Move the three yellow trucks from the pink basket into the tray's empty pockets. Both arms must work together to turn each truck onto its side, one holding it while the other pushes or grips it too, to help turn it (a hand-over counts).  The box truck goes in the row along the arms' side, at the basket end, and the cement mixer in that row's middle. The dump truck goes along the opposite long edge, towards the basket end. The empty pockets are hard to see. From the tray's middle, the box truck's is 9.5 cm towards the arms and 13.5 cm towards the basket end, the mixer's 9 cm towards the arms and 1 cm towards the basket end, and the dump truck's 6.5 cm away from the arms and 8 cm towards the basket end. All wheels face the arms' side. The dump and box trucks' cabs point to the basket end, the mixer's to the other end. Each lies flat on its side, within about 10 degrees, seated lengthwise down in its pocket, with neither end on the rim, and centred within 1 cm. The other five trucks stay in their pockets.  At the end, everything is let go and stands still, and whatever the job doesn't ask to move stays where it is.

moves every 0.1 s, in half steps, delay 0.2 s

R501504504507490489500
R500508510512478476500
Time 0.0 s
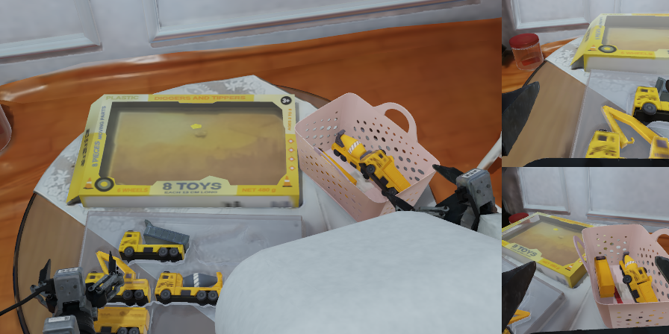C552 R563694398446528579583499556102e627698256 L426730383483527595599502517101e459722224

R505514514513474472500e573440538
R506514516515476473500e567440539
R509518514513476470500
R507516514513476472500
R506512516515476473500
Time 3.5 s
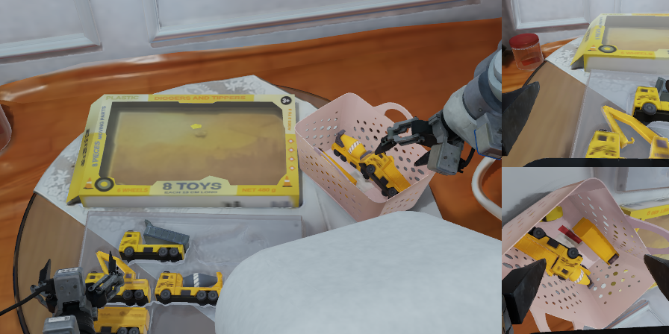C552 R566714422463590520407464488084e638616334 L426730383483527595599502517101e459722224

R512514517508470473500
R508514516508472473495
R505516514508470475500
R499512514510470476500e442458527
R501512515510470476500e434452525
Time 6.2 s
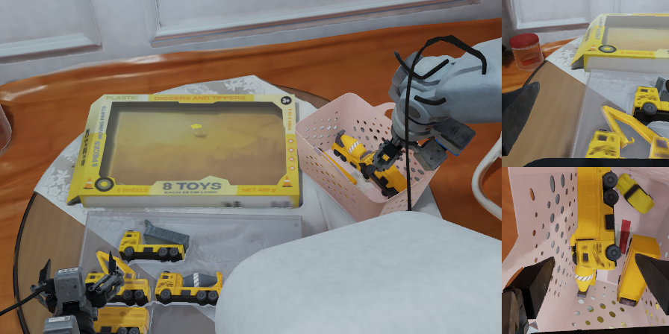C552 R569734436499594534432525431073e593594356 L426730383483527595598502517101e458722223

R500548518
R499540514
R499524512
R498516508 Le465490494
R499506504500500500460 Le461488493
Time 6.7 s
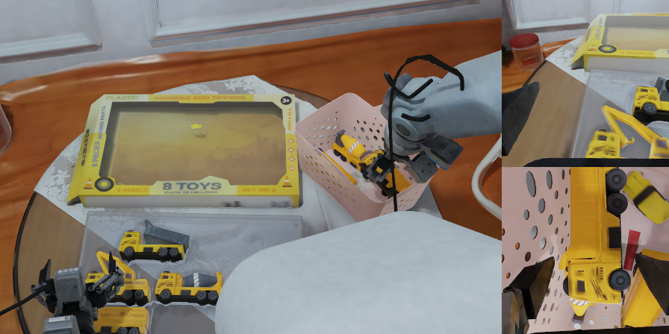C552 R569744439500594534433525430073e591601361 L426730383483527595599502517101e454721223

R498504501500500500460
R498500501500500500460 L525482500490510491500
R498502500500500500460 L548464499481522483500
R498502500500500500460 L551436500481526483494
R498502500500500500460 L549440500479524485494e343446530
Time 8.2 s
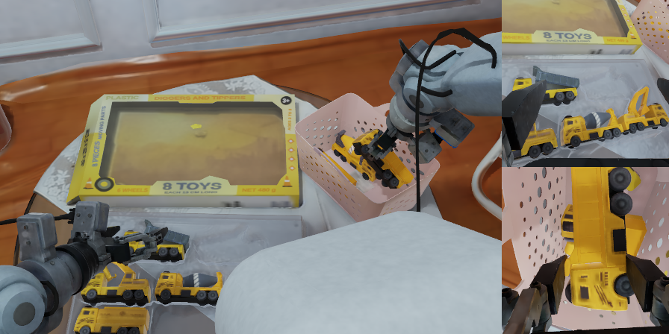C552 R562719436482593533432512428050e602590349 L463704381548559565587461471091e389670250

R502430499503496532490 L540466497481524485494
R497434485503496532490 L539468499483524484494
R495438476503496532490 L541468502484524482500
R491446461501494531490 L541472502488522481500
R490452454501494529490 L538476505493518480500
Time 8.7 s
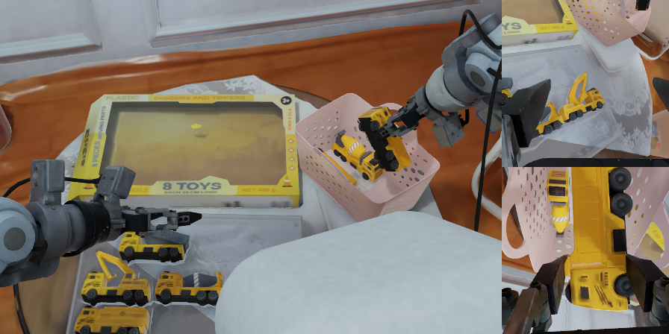C552 R561703432455583532434494425050e619590337 L480692379573555540568442455084e384648267

R493466468501498521490 L521490505495510486500
R491468461501498521490 L524490504497512485500e507480530
R486464447502496525490 L538480503499516479500e511480540
R490472454501496521490 L525490506499510485500
R488472454501496521490 L523492508504508484494
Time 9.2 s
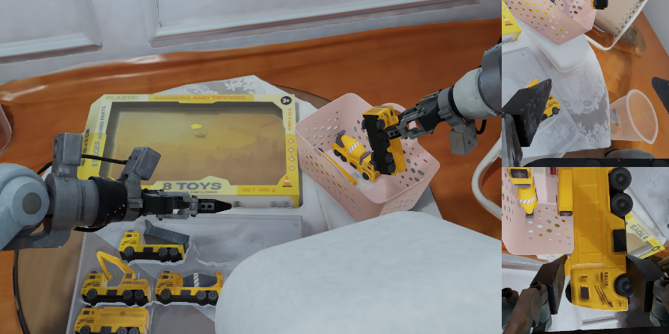C552 R558695421438572531440481422050e632593325 L493685378587542525548432445084e387642279

R486464447502496525490 L535486506505514479494
R488472454499496520490 L530494505502510484495e514490536
R488472454499496520490 L526492510506506483500e513488532
R486464447502496525490 L533490510511510478500
R490474454502496519490 L525500506506508483500
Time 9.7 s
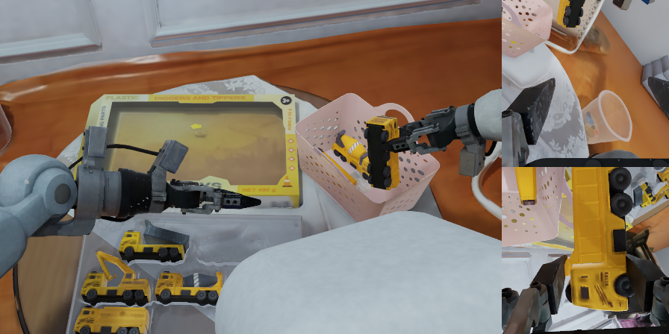C552 R555688411426560529446472420050e640597316 L503680378595527516531430436078e390643289

R490472454501496521490 L524502510506506483500
R486464445502496525490 L532490512511508478500
R490476454499498520490 L526498510508506483500
R489474452499496520490 L523498514508504483500
R486464445500494525490 L532490514513506479500
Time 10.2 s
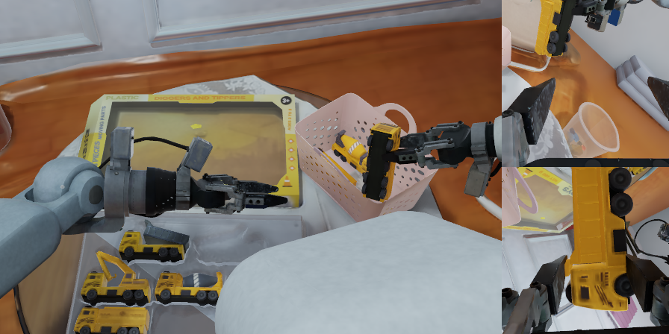C552 R552680397414543526456462418050e643598306 L516677376600508503508434425078e397648299

R490476454500496518490 L528496511509506481500
R492476457500498518490 L523498514506504483500
R488472454501496521490 L522494518509504481500
R488476454500496518490 L527496515508504483500
R494486474500498510490 L508502518504498491500
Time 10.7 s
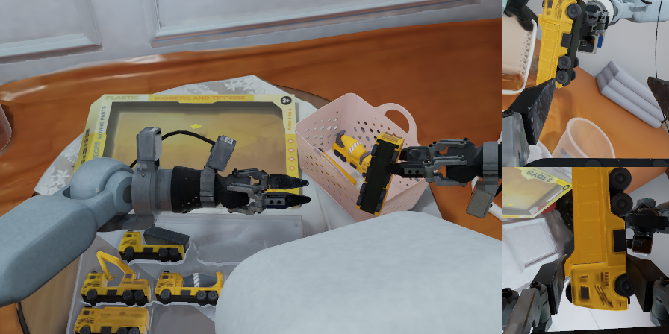C552 R549673386406526523467456417050e644597301 L527674375599491492488443419078e404655307

R495488478500498510490 L502502519504498493500
R495484478502498511490 L505500515504500491500
R495486476500498510490 L511500515502500490500
R496488481500500508490 L504502517501498494500
R495492485501500506490 L500502518501496496500
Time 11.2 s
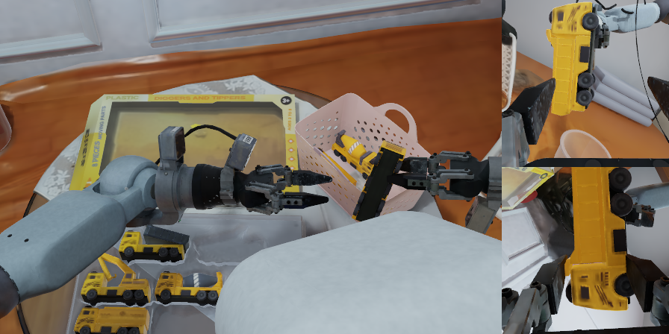C552 R548669380404518522472453416050e645597299 L532672375598483486479449417078e410660313

R495492485501498506490 L498502518501496494500e506522499
R497490487501498506490 L498502516501496494500e508524500
R497490487501500506490 L498502516499496494500
R497492489501500506490 L496502516
R498496491 L494504517
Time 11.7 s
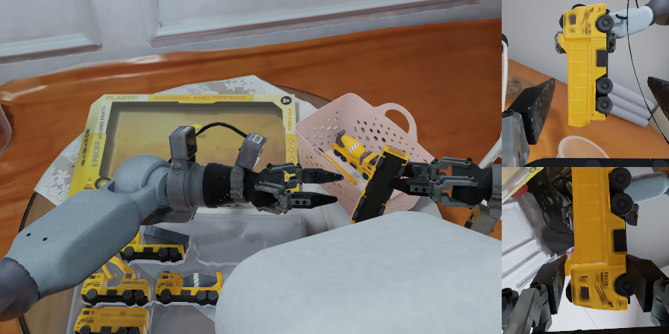C552 R548667377403513521475452416050e645597298 L534671375596479483475452416078e413663315

L489504518
L488504518
L488506516
L488506516
L488504516
L491504512
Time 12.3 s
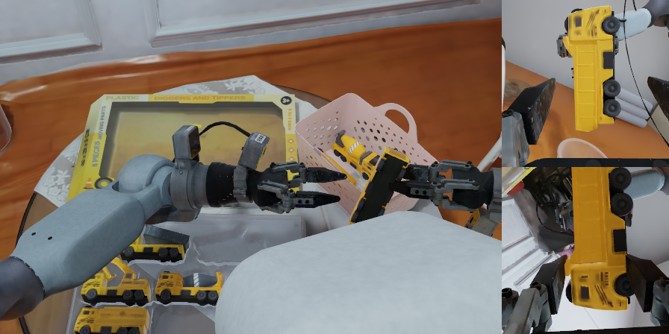C552 R547667376403512521476452416050e645597298 L534671376596479484475452416078e414663316

L494504507
L497504503
L497502503
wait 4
L524498493501506496500
L550494489502510492500
L559490485502508492495
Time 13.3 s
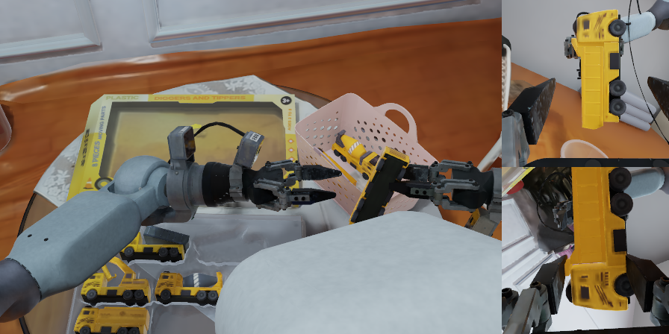C552 R547667376403512521476452416050e645597298 L534672377596478485476452416078e415664316

L546488488501504496495
L529488492500502498486
L525488492500502498489e510516500
L514492495500502500460e505516497
L507494496500502498460
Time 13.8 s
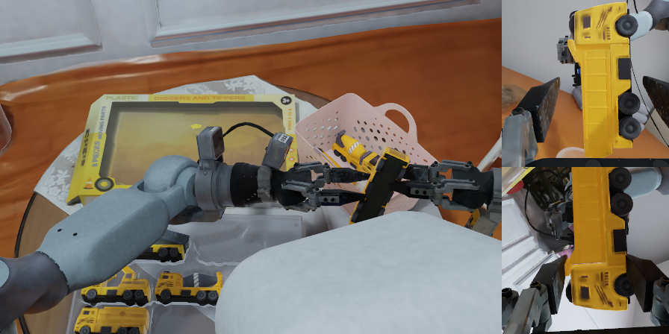C552 R547667376403512521476452416050e645597298 L544671375595476481471453417065e420666319

L505494497500500498460
R497498497 L504498499500500500464
R497498497 L504498499500500500464
R497500497 L504498499500500500464
R497500497500498500522 L504498499
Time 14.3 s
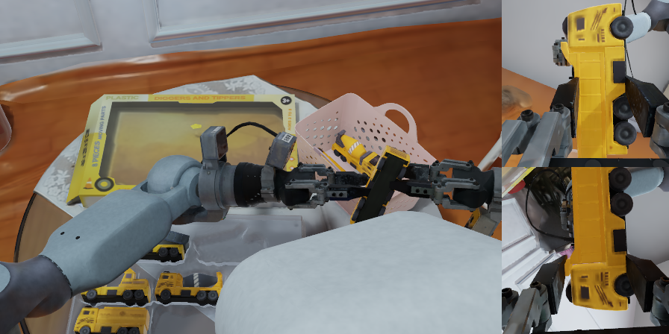C552 R548667377403512522475452416050e645597298 L544670374595475481471453417037e420668319

R497500497500498500522 L504498499
R499498498500498500519 L504498499
R503502503498502500506 L503498497
R533500498
R562498492
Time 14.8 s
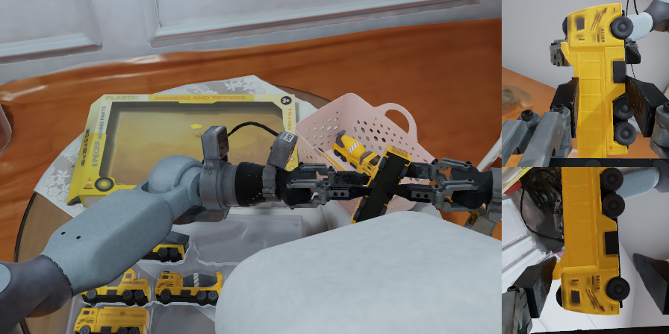C552 R547666376403511520477452415070e645597297 L545670375595475481471453417037e420668319

R571496495
R551516518497504489500 L480522506505502512490
R534536539493504480500 L463546516513502524490
R523534541493502480500 L457546527513498524490
R512536544493504480500 L454548528511498523490e492484500
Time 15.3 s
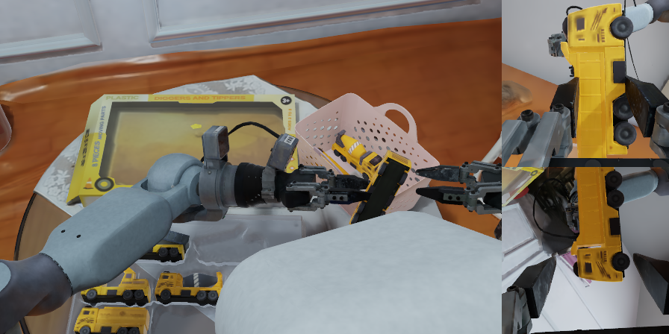C552 R559670378404520521472450418070e643593297 L541675376596485478474455415037e420666320

R504546550491504477500 L453556524512502526490e496484501
R499540545493502480500 L457544527511500521490
R501538548493502480500 L458544529513498524490
R500544551491504477500 L455554524512500526490
R499540547493504480500 L455546524511500523490
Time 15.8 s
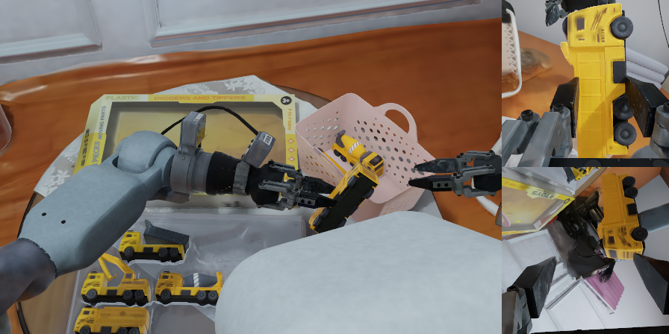C552 R560680388410538521461450422070e642594304 L533686380597505477481459411037e419660320

R499538545493502480494 L455548524513500524490
R500544551491502477494 L453552524514500526490
R499538547494502480495 L458546523511500523490
R499540547493502480495 L458546523511500523490
R500546551491504477500 L455552524514502526490
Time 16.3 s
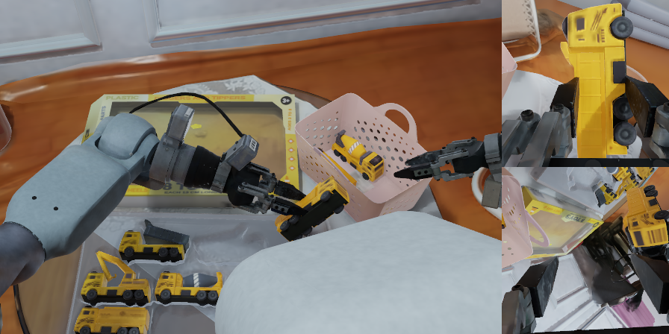C552 R560692400420557519449453428064e639596315 L521700385593530478489466407037e418654322

R498540549493504480500 L460546521513502522490
R499540545493502480495 L458546523511500521490
R500544551491502477500 L453554524512500526490
R499540547493504480500 L458546523513500524490
R499542547491504479494 L460544521513502524490
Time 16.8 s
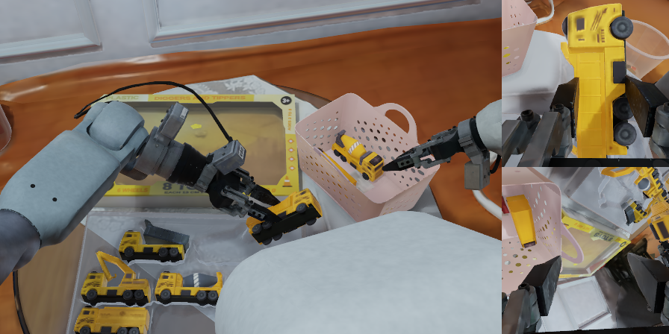C552 R560702410432571516440458432059e633596327 L511712389585549480493473404037e419650323

R500548549489502477495 L456552522514502526490
R500542549493502478500 L459546523513500524490
R502544550493504478494 L460546521513500524490
R502550552490504475494 L458552521514502526490
R501542548491502479500e415502564 L466544514511502523490
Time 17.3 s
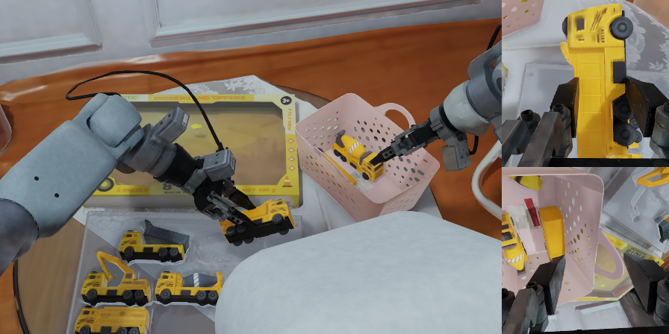C552 R559714423449585511430466438051e616596344 L500725395570570487497485401037e420645324

R499544545492502482494e414508559 L472542512511502523490
R504552544493504480495 L474544512513502524490
R501552539494502480500 L477540509511502521490
R500528527498500489500 L487522503505502512490
R494524515e458508521 L494516501504502509490
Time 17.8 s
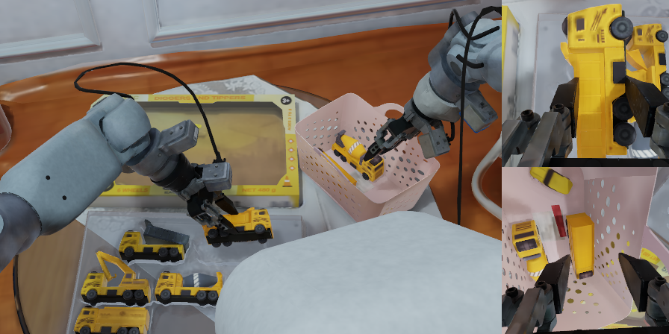C552 R558725432463593506424473441044e599598357 L494736398556583493498494400037e421642325

R492528508e460506519 L495518503505502512490
R496532501 L498518501505502512490
R500526502 L500514500504500509490e498506500
R497520505499502498500 L498512500504500509490e497508497
R494516507e475506510 L502508500
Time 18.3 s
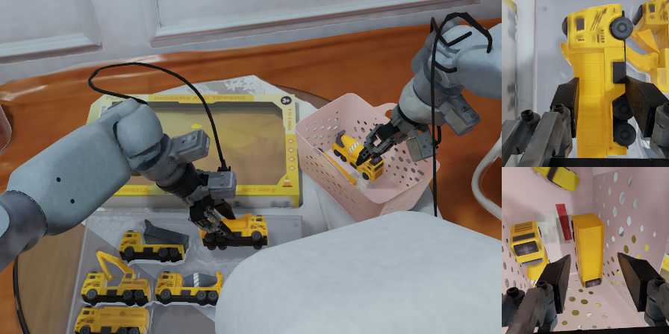C552 R557731433464593505423474441044e592601361 L493740399548588496497497400037e421641325

R495512505e473504508 L500508502503500505490
R499514504 L497510503505500505490
R499514504 L498510500503500505490
R497512503 L496508499501500504490
R499504504 L496504501
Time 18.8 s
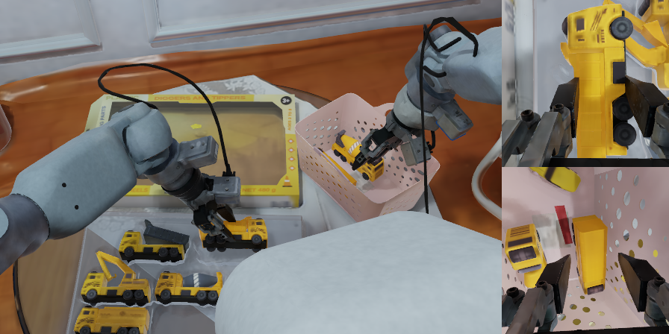C552 R555734433464593505423474442044e589603363 L493742398545589498497499400037e421642325

R499500504
R499498504
R499498504 L497500503
R499498504 L497500503
R499498504
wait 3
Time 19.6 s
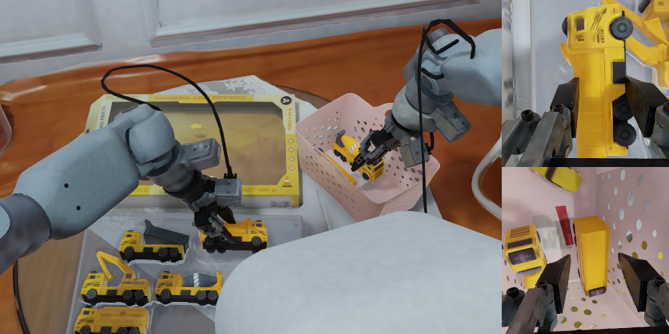C552 R555735434464593506423474442044e587606364 L493742399544590498497500400037e421642325

hold
R489524502 L494510499
R477548503 L491520496500502498490
R473560500 L495528495
R477560501 L495532497
R483548502 L499530498
R486540499 L500528498
R491526502 L500524498
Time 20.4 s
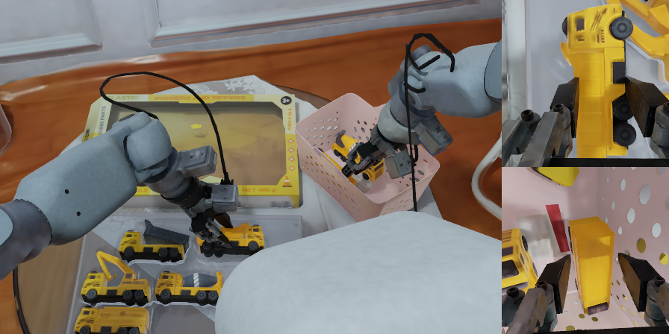C552 R549748435464593505423474442044e584612368 L492748399545589498496500400037e422645325

R494518501 L500524498e499526498
R498508501500500500460 L500520498e497526495
R498502500500500500460 L503514497
R500500498500500500460 L500506498500498498514
R500500498500500500460e487498501 L500500500500498500514
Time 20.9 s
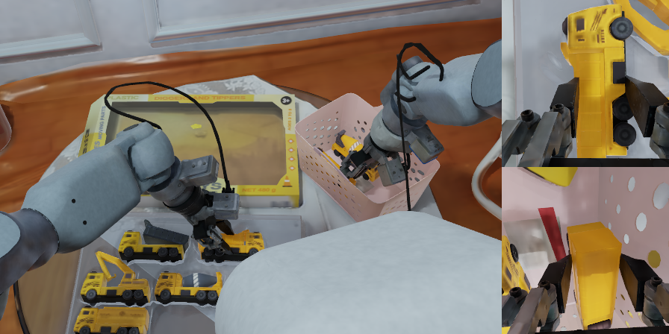C552 R548751435464593505423474442042e583615369 L492753398544590498496500400037e422649325

R500502498500500500460e487498501 L501500496498500500512
L503500497
R508472500 L502490499
R512442501500502498490 L502480499
R508444508 L502480499
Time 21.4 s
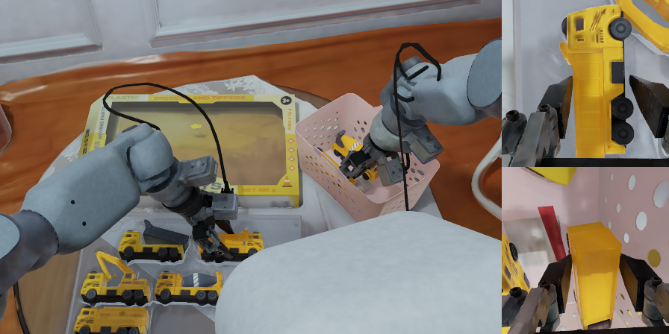C552 R549748435465593505423474442042e583611367 L492752398544590498496500400049e422648325

R526432521508510494490 L500458500
R550416524511518488490 L499438498e480480489
R539406526508528492490 L501416502506500501500e473470483
R517418514503536497490 L504414501510502502500
R506436501498540500490e479442468 L509422498516508504506
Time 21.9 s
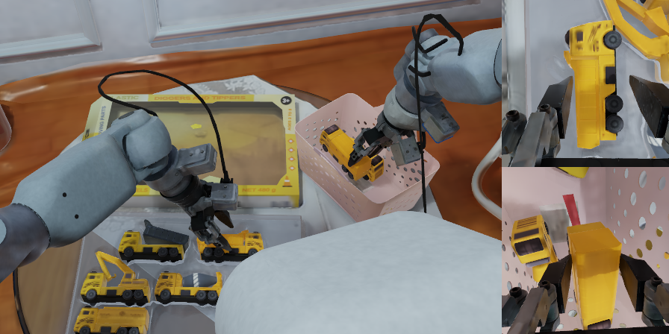C552 R556729440472595515413482454042e584599361 L491739398544590500496502400049e418643323

R502440499498540500490e470446470 L506434499523508508506
R508444500499538498490 L505446495524508510508
R508444502498540500490 L508452492524510510505
R503442503498540501490 L510456494525510508506
R501442502498538500490 L507456496523510508500
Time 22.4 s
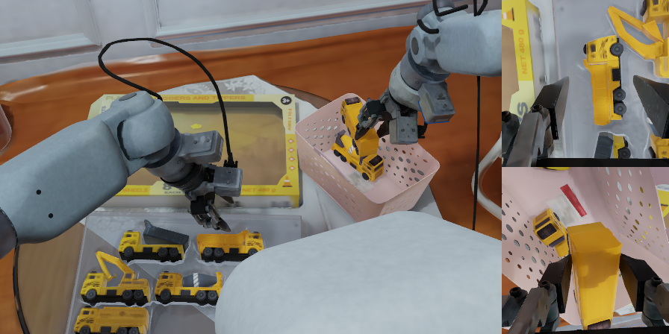C552 R556715439478595522403480489042e580586354 L492725399537591516489521403058e412634317

R494444499496538501490 L507456496522510510505
R485444494493538504490 L507456496524508510500e480484479
R472448489488538507490e498480481 L508456494524508510500e479486476
R460452486486536509490e510488486 L508456494525508508500
R440456485485530513490 L509458496523510508500
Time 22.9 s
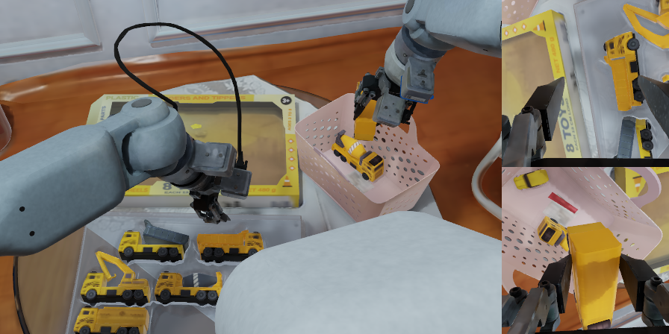C552 R552703437482597519406478525042e575580349 L493714399531589533480540411063e407628312

R434458484485528513490 L505460495520508509500
R459472492490518508490e523502499 L503474497515506506500
R461472493490518508490e543508502 L503474495515506506506
R444466486486528515490 L501472496519506509506
R447472491491520512490 L503476495515504506500
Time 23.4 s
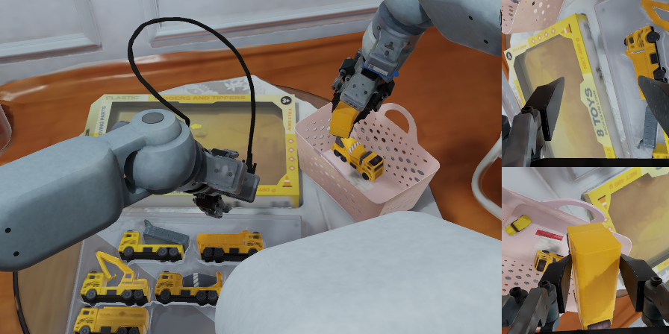C552 R541696432478597511415475546042e577579348 L494706400529585545473552419065e405624308

R459474490490520508490e524506502 L503476495515506506500
R450470484486528509490e530510503 L500470498519506509500
R449472488489520510490 L503476497513504507500
R451474488490520508490 L503476495513504505500
R448472483488530507490 L500470498519506509500
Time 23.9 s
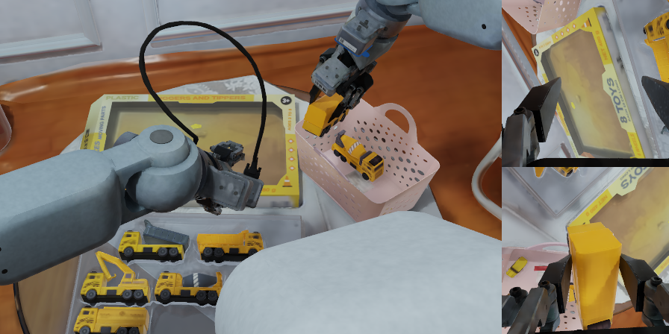C552 R527688427470595505429474566042e582580348 L495698400526578557466563430069e403621305

R456476487491522504490 L501478496515506506500
R456476485491522504490e497496497 L501478496515506506506
R450472484488530505490e497498497 L499472498519506509506e497476487
R456476485490522506490 L501476496513504507500e502474490
R456476485491522502490 L501476496515504508500
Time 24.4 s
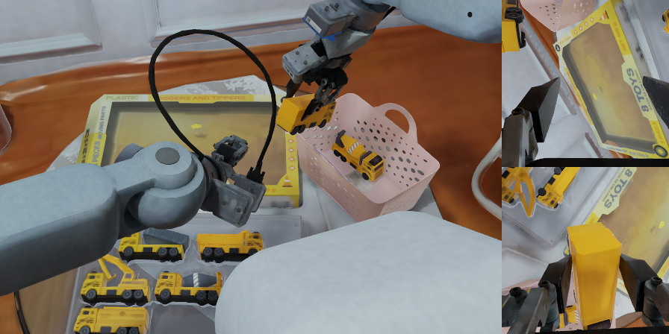C552 R515682423466594503447478582042e580578347 L495691400525570567459570442074e402618303

R448474483487532501490 L502470499520506509500
R456476487491522502490 L503478495513506505500
R458476488491522502490e494498499 L501478496513504505500
R452472484487532501490e494498499 L500468500519506507500
R456476485491522502490 L501478494513504505500
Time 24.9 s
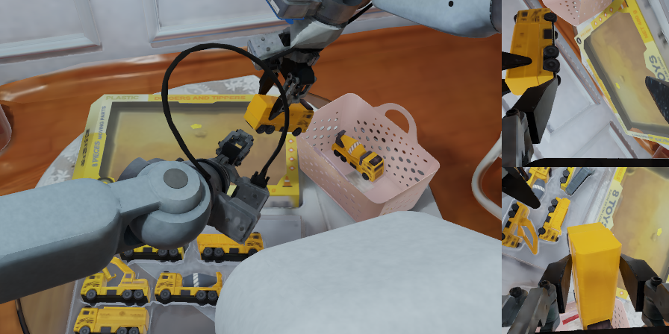C552 R506677419465594501465485592042e577577346 L496685400524562575453575453074e402614301

R460480488494520501490 L499482496513504507500
R462480489492526500490 L500478498515504508500
R458476488492524500490e490498498 L501478496513504505500
R479486495496514499490e503504503 L499488498507502504500
R480490497498512501490 L496490499507502504500
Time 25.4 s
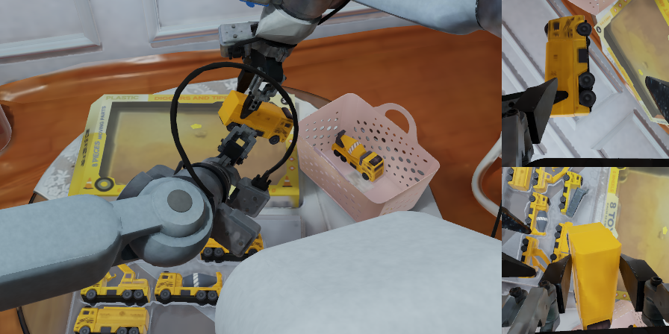C552 R494671415464593501486494599042e574576345 L497678400524552582447578467074e401612299

R481492495496514501490 L498488500507502504500
R479490493496512501490 L499490498506502501500
R483492496496510499490 L498492500506502501500
R488492499498510500490 L498494500505500503500
R488494497498508500490 L498494500505500503500
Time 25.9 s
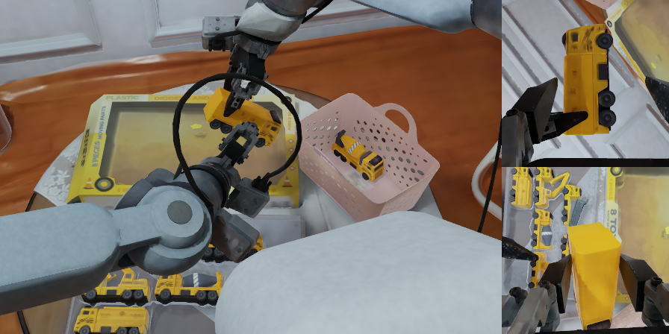C552 R489669413464593501495497600042e574576345 L497675400525547584444578473074e401612298

R488494497498508500490 L500494498e494510499
R486494497496508499490 L499496498503502503500e492514498
R492494500498508500490 L500498498
R498498501
hold
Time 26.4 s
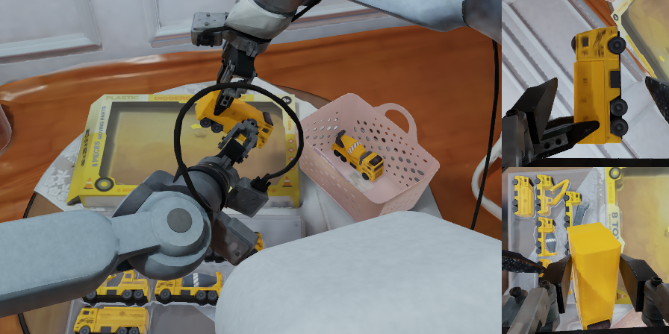C552 R487667412463593501500499600042e572575345 L497673400525545586443578476074e400612297

hold
hold
hold
hold
hold
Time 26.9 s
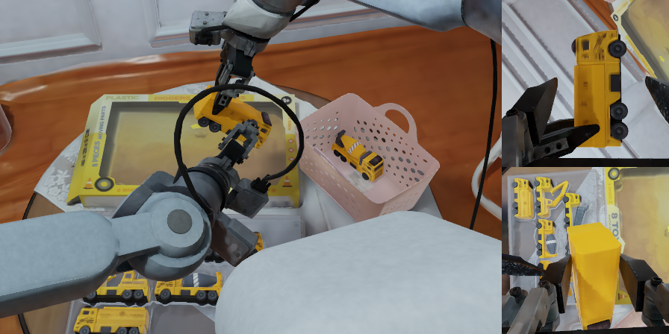C552 R487667412464593501501499600042e572575345 L497673400525545586443578476074e401613299

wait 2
L505508524
L508516545
L508518553500500502500
L505516547
L504512534500498500492e509522523
Re487494495 L501510523500498500492e503524515
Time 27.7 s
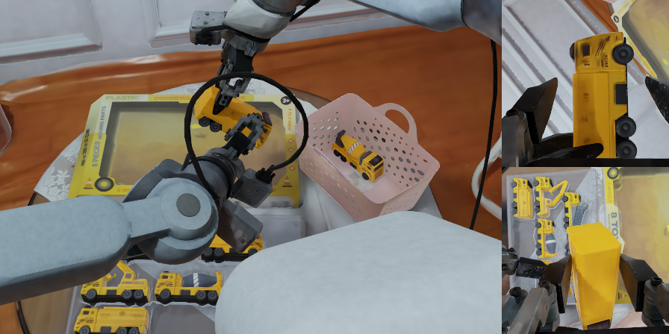C552 R487667412464593501501499600042e571575344 L499677408525546585442577475073e403615303

Re487494493 L502506511500500500460
L501500506500500500460
L499498504500500500460
L499500504500500500460
L497500503500498500460
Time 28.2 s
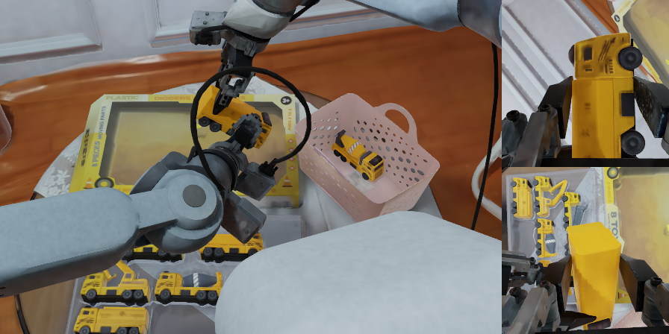C552 R487667413464593502502499600041e570574344 L500678410525546585442577475048e404618305

L497500503500498500460e496514501
R498500500500500500514 Le494518501
R498500500500500500513
R498498500500500500511 L498498501
hold
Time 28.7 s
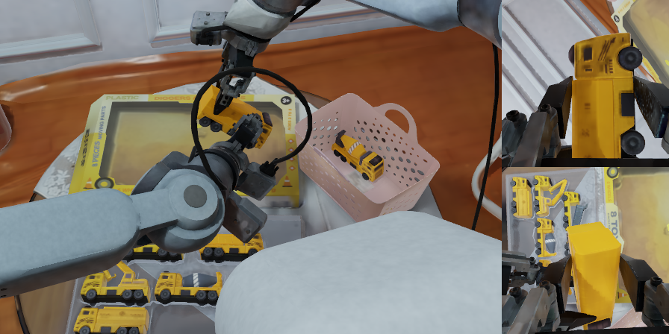C552 R487667412464593501501499600049e570574343 L500678411525546585442577475048e404619306

R512472501
R525446500500498498500
R532426506 Le494518499
R521450507 Le492520498
R532492506506488491500 L505516487491498494490
